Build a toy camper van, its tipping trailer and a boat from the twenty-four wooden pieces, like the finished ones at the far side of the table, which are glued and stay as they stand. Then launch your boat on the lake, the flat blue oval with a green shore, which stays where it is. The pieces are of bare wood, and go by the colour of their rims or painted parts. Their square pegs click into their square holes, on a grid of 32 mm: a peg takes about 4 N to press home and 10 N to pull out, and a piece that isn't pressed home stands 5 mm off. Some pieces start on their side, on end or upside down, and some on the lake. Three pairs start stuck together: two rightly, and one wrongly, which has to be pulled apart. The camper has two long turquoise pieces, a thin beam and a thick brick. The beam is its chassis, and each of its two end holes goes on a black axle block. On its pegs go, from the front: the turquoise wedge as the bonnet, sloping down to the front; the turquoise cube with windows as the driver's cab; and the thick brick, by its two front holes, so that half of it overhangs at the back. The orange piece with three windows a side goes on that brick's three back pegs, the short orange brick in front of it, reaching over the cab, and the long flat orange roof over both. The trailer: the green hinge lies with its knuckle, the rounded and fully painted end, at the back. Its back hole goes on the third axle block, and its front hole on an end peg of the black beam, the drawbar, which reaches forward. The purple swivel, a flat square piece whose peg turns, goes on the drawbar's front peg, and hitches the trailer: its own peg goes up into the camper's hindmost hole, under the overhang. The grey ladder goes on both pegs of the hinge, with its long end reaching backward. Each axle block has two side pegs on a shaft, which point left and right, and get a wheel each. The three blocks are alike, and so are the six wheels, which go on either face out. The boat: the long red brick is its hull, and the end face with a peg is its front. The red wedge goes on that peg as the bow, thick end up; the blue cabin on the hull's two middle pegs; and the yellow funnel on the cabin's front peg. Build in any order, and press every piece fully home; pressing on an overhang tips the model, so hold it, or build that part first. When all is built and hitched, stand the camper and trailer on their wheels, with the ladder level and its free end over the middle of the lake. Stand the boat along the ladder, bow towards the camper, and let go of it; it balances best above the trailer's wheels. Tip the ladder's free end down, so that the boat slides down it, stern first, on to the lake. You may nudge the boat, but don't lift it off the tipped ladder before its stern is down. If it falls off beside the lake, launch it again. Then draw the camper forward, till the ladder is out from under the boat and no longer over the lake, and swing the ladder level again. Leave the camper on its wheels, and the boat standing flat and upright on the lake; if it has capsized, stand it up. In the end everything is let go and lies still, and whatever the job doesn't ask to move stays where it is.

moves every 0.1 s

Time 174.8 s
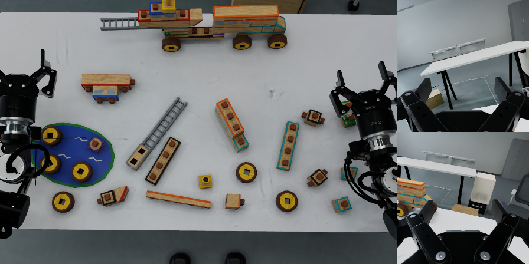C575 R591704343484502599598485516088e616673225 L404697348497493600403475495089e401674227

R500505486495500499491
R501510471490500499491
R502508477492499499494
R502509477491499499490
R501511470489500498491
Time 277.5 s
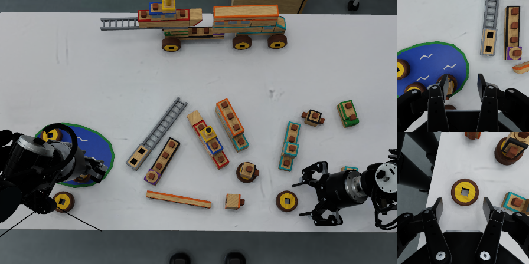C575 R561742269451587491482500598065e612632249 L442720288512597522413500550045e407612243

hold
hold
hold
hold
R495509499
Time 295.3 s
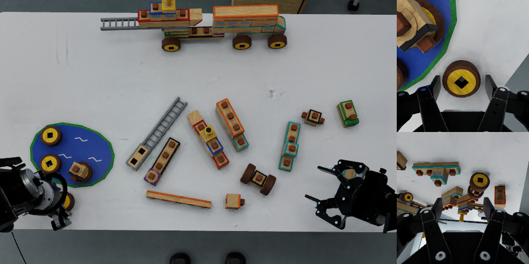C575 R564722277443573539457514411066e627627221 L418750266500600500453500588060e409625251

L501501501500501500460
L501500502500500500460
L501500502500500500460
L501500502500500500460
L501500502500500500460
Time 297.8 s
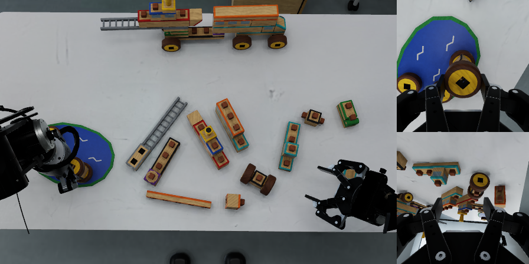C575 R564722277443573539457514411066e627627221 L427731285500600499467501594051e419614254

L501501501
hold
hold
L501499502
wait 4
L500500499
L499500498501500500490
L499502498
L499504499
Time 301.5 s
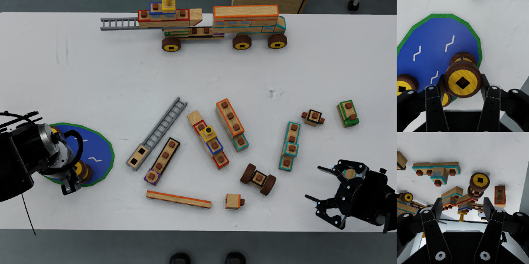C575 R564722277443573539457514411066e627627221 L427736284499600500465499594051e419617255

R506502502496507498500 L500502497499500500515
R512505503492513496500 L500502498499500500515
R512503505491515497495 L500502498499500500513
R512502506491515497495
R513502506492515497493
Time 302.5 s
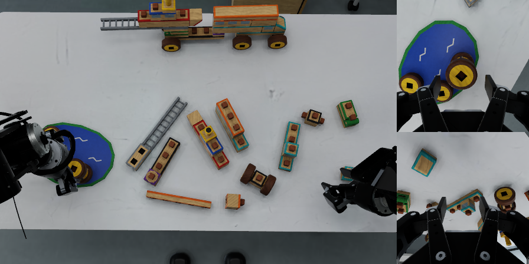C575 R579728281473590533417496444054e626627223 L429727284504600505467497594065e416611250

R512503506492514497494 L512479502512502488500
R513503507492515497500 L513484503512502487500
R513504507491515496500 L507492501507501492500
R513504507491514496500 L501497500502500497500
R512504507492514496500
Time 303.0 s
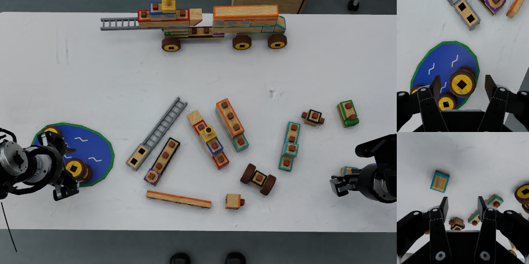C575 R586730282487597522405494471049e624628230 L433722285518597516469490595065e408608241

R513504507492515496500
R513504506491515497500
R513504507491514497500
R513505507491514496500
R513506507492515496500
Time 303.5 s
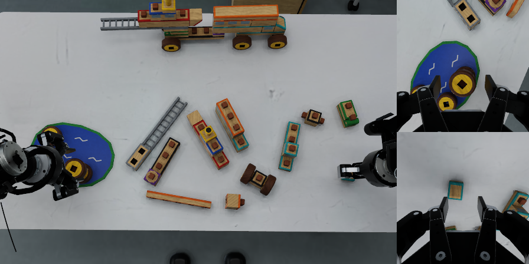C575 R593733285496600508400496500049e620629237 L433722285518597517469490594065e407608241

R508504505495508497500
R505507503498503498500
R503509501498503499500
R503510500497503499500e491497512
R503509500498503499500e490495512
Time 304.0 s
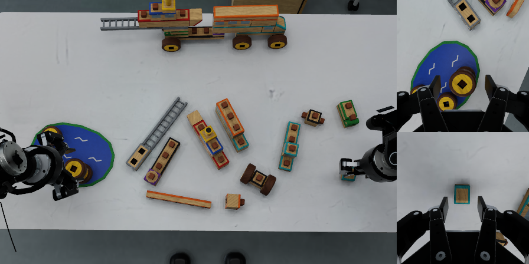C575 R596737285499600502400499509049e617630243 L433722285518597517469490594065e407608241

R503506503499502499500
R502506502499502499500
R502507501498503499500
R502506500
R502503500
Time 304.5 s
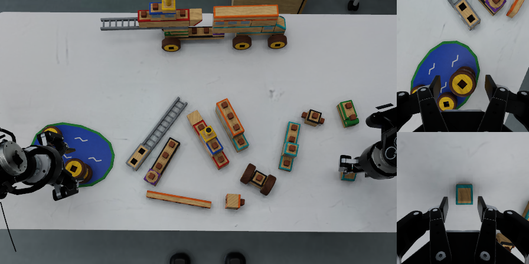C575 R597739286500600500401500513049e615631246 L433722285518597517469490594065e407608241

Re496496504
Re496496504
R500500502
hold
hold
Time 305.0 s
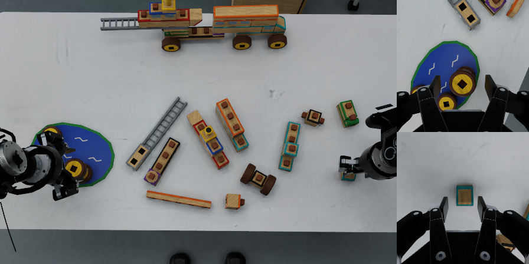C575 R597740286500600500401500512049e614630246 L433722285518597517469490594065e407608241

hold
hold
hold
hold
hold
R499510500
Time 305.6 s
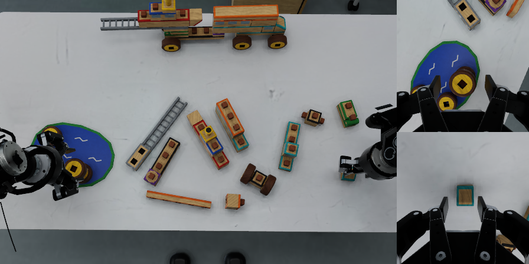C575 R597740286500600500401500513049e613631247 L433722285518597517469490594065e407608241

R498519500
R498520497
R499515498
R500510499
R500508499
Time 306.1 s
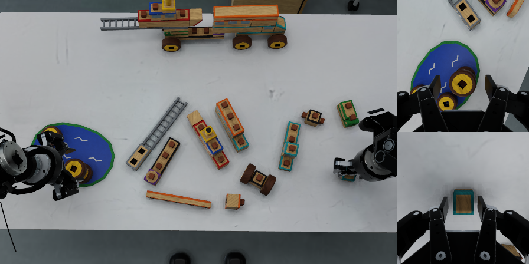C575 R596748286500600500401500513049e612635249 L433722285518597517469490594065e407608241

R500505499500500500460
R500502499500500500460
R500500499500500500464
R500500499500500500470
R500500499500500500470
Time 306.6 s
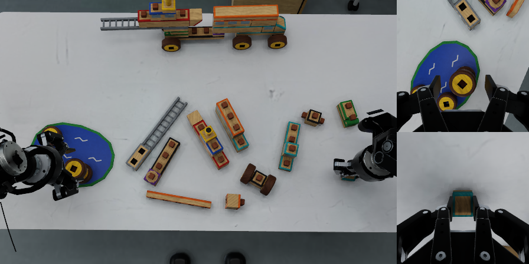C575 R596748286500600500401500513032e611635249 L433722285518597517469490594065e407608241

R500501499500500500470
R500485499
R500469499
R485467504501501500490
R469472506501503500490e487477508
R461484506500502500490e478483517
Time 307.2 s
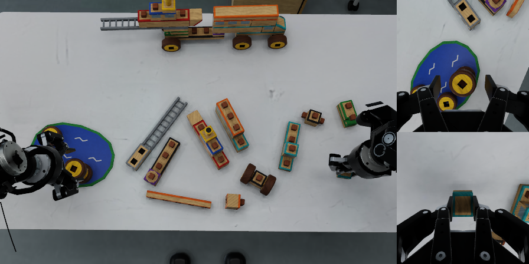C575 R588736287500600500401500517032e610627249 L433722285518597517469490594065e407608241

R464494507500501499490
R464500504500501500490
R477500503
R476499503500501500490e476491514
R469499504500503499490e467489518
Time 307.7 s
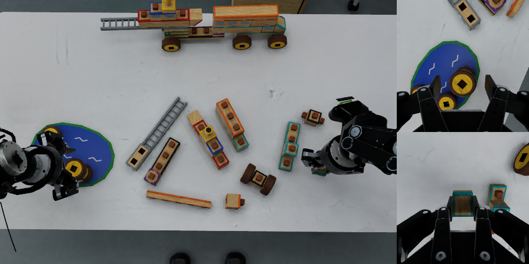C575 R573736288500600499402500521032e600625257 L433722285518597517469490594065e407608241

R466499506
R478500504500500499490
R481500503
R481500504501502500490e475492508
R481500503e472489508
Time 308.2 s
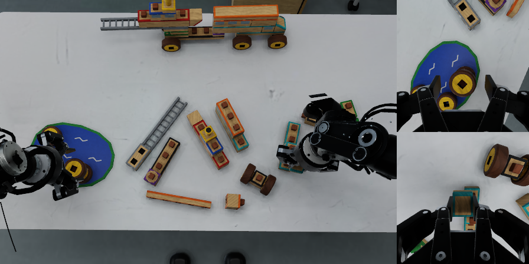C575 R561736289500600499403500524032e589623262 L433722285518597517469490594065e407608241

R487498504
R490499503
R496503503500501500490
R499506503e482497504
R500508502e479497504
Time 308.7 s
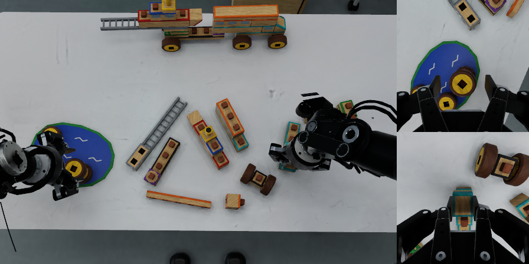C575 R557738291500600500403500525032e581621264 L433722285518597517469490594065e407608241

R501506504
R499506503
R499507501
R500505500e491501502
Re492499501
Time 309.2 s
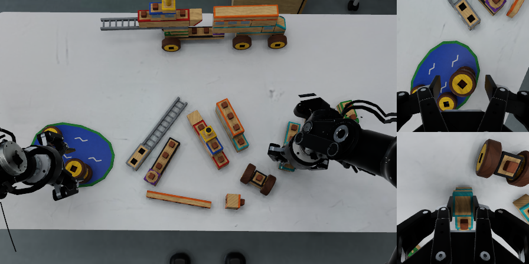C575 R557741291500600500403500525032e577622265 L433722285518597517469490594065e407608241

hold
R499499502
hold
hold
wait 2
R499500501497498500490
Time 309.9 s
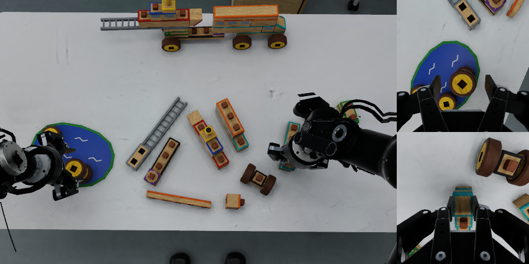C575 R557740292500600499403500524032e576622265 L433722285518597517469490594065e407608241

R498499501494497501490
R499501501496498501490
R500503501
R500503499e491499501
R499503499e489498501
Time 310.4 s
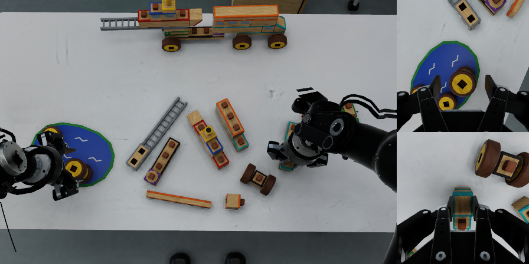C575 R557741292499600494402500522032e574624266 L433722285518597517469490594065e407608241

R500503501
R500503501
R500505499
R500506498
R500505498
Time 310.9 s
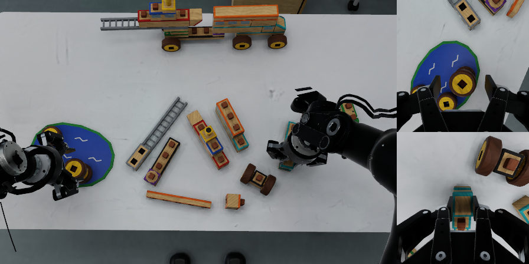C575 R557742292499600495402500521031e573624266 L433722285518597517469490594065e407608241

R500505498
R500502499
hold
hold
R500503500
R501505500500498500490
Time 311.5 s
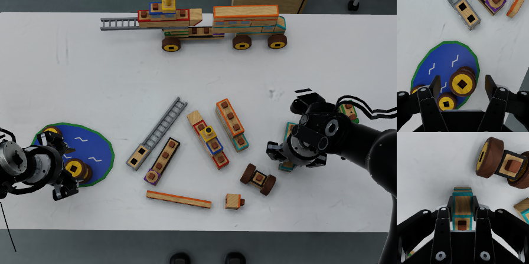C575 R557743292499600494402500521031e573625267 L433722285518597517469490594065e407608241

R501506499
R501506498
R501504497
R501503498
R501503498
R501503498
R501503498
R501503498
R501503498
R501503498
R501503498
R501503498
R501503498
R501503498
R501503498
R500495499500499499490
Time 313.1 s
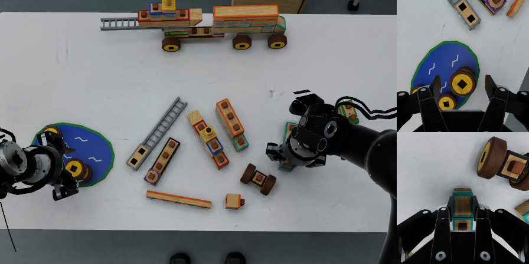C575 R557744292499600495402500520031e573626267 L433722285518597517469490594065e407608241

R499487499500498500490
R499490499
R501498500
R501501498
R501501497
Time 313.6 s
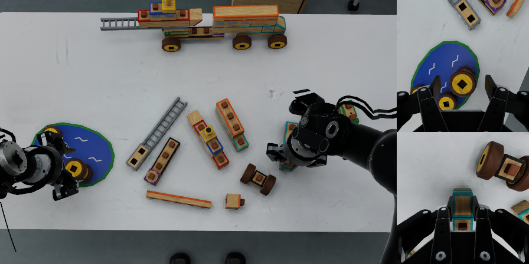C575 R557742291499600495402500518031e573624266 L433722285518597517469490594065e407608241

R500501498
R499501500
R499500502
R499500502
R501500501
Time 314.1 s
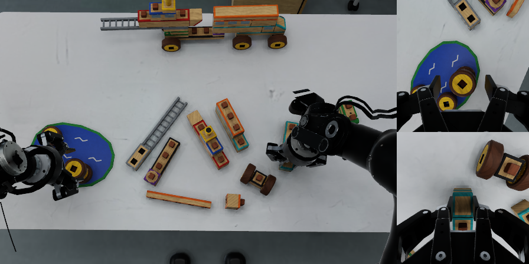C575 R556742292499600495402500518031e573624266 L433722285518597517469490594065e407608241

R502501500
R503501499
R503500498
R501501497499500499490
R499501498
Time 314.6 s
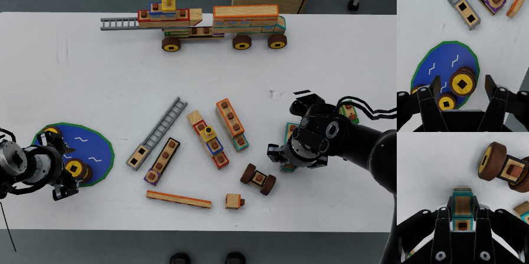C575 R557742291500600494402501518031e573624266 L433722285518597517469490594065e407608241

hold
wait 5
R500501500
R501502500502500501490
R500503500
R501503499
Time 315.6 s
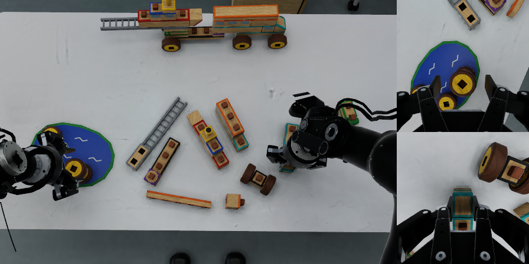C575 R557743291499600495402500518031e573624266 L433722285518597517469490594065e407608241

R501505499499500500490
R501506498
R501505497
R501503497
R501503498
R500503498
R500503498
R500503497
R500503497
R500503498
R500503498
R500503498
R500503497
R500503497
R500503498
R500503498
R500490497
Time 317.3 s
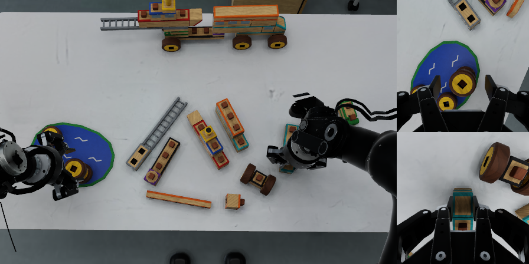C575 R557744290500600495402500517031e573624266 L433722285518597517469490594065e407608241

R500477497
R490466496500505500490
R480464493500511500490
R473473490501513500490
R475483491501512499490e479481493
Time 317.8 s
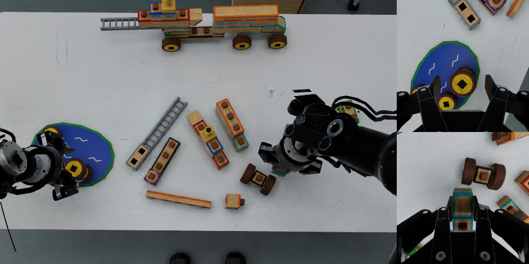C575 R549730286498600494406500534031e571613263 L433722285518597517469490594065e407608241

R480489490500508499490e478486494
R486492494501506499490
R488494494500506500490
R488495495500505500490
R491496496500504499490e488494496
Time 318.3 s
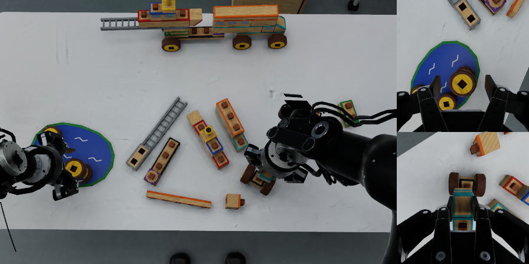C575 R541727283498600494411501545031e564609261 L433722285518597517469490594065e407608241

R494497497e489495497
R498502499501501500490
R499506499
R500507498500501500490
R499507499
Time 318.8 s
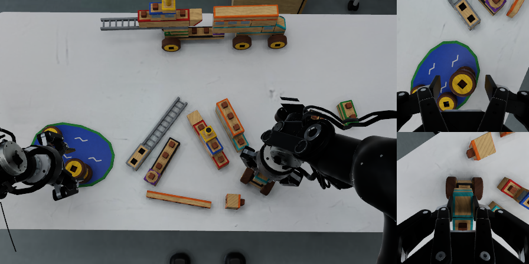C575 R539728282498600495412501547031e562610261 L433722285518597517469490594065e407608241

R499507500500502500490
R499504500
hold
hold
hold
R500501501
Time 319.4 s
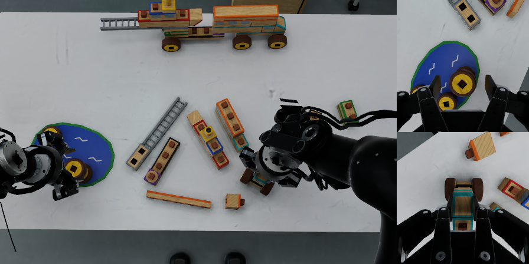C575 R539730282498600495412501548031e561611262 L433722285518597517469490594065e407608241

hold
R501503500
R501504501
R501505501
R500504501
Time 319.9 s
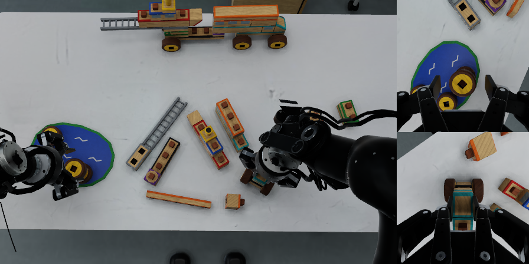C575 R539731282498600495413501549031e561612262 L433722285518597517469490594065e407608241

R501505500
R501505500499500500490
R501504499
hold
hold
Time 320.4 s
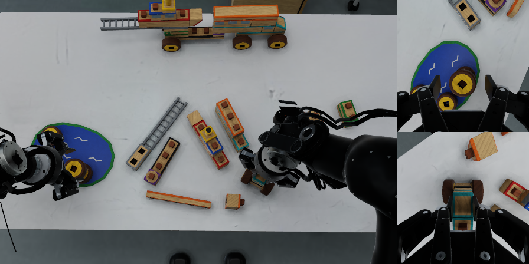C575 R539733282497600494413501549031e561613263 L433722285518597517469490594065e407608241

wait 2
R501502500
R500504500501500499490
R500506498
R501507496
R501504497
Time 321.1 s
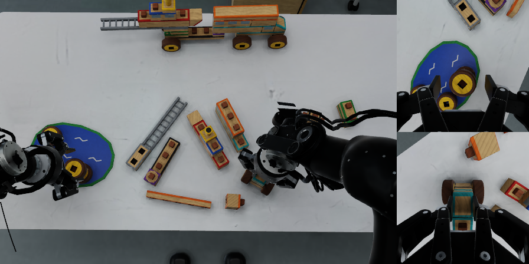C575 R539734282498600495413501549031e560614263 L433722285518597517469490594065e407608241

R500503497
R500503497
R500503497
R500503497
R500503497
R500503497
R500503497
R500503497
R500503497
R500503497
R500503497
R500503497
R500494497
R500486497
R501477499497503502490
R500473501496507504490
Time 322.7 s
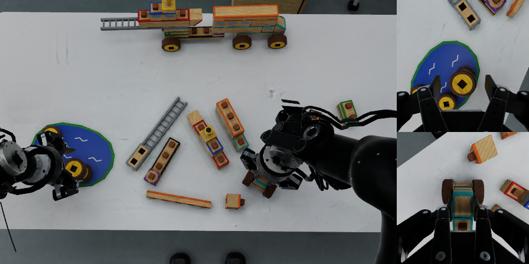C575 R540728281497600491414502551031e562611262 L433722285518597517469490594065e407608241

R502483503495512506490
R502494502494515508490
R504502501493516508490
R505505501492516508490e511509504
R505506501492516509490e509510504
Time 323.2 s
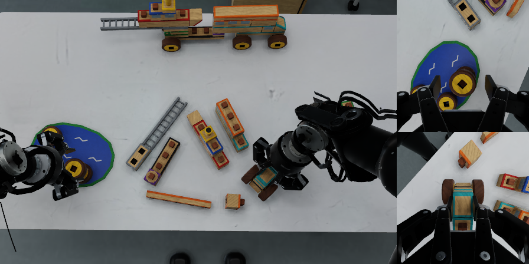C575 R540726280479596482431499572031e571612262 L433722285518597517469490594065e407608241

R506506502493515508490
R505509501493514507490
R505511500494512505490
R504510500496508504490e502510504
R502508500498504502490e494506503
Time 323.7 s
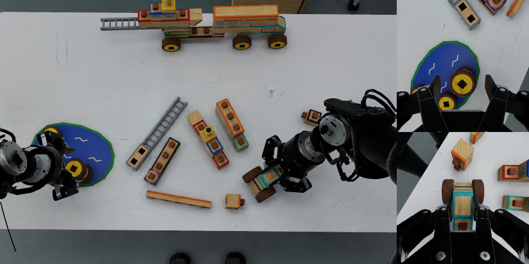C575 R542731280465591478447500585031e575618264 L433722285518597517469490594065e407608241

R501508501
R499507500
R500504501
R500504501
R500506501e491503502
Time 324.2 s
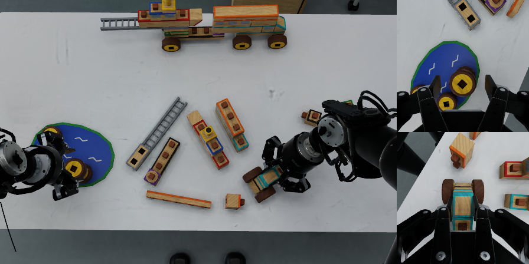C575 R542734281465591478447501585031e574620265 L433722285518597517469490594065e407608241

R499506500e490503502
R500503500
hold
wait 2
R501500501501500500516 L512505504499492499494
R501500501501500500516 L525510509498485498494
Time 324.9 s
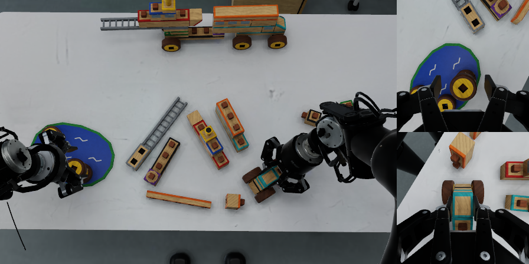C575 R542735281465591478447500585038e572621266 L436722287518597518460490591063e409609242

R501500500500501500514 L532514508498485498489
L532515508498484498492
L519510503498491499495
Re494499500 L519510505498491499492
Re493499500 L526512509498484499492
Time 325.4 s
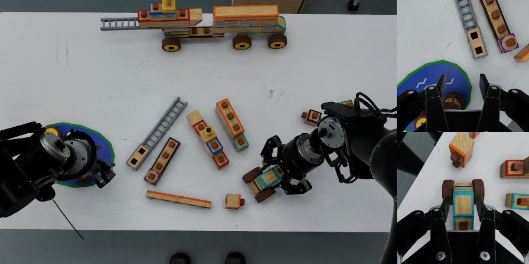C575 R543735280465591478448500585046e571621265 L449728291516597520437494577049e415614251

L521509505498491499495
R504487504 L520510504498492499500
R509473507 L526513509498485498500
R507479508 L522510505499491498500
R510480509506502501500 L515516504499495499500
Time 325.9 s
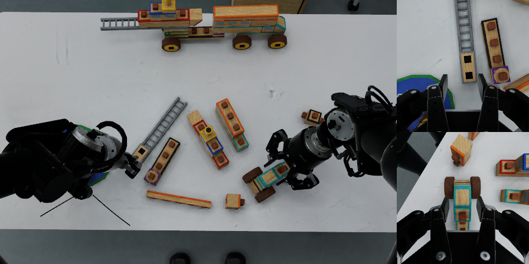C575 R545727283465591480448499585046e573615263 L460733295515597521423498564046e422620258

R515474510510503502500 L515524507499492499500
R516471511511504503500 L518526506499493499500
R515473511511505503500e508473483 L510515501499497500500
R514476510511505503500e508476483 L504505499
R514479509511504503500 Le494506499
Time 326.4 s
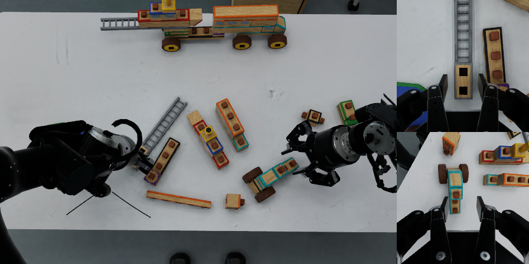C575 R553715288460592500453479586046e578602256 L465740297514597521419499558046e426627262

R508488505506503502500 Le493507499
R507490504504503501500
R507489505505503501500
R508489506505503502500
R506491505504503502500
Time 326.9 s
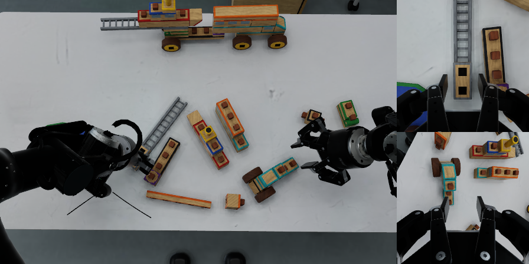C575 R556710290458590510456470585046e583598251 L465740297514597521418500558046e425628261

R505493503504503501500
R505493503504502500500
R505493503503502501500
R505493504503502501500
R505495502
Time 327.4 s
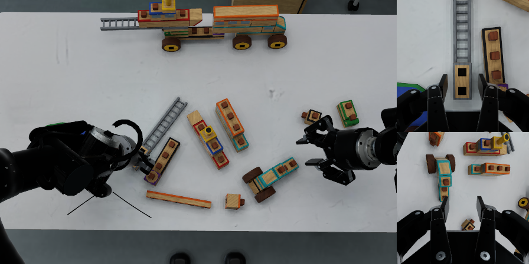C575 R558707291458589516458465584046e585596248 L465740297514597521418500558046e425628261

R503497501
R502499501 Le496503499
Le496503499
hold
hold
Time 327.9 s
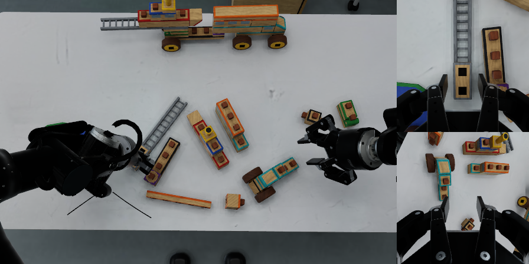C575 R558706292458589517459465584046e585595248 L465740297514597521418499558046e424629261

hold
hold
hold
hold
hold
L501510502
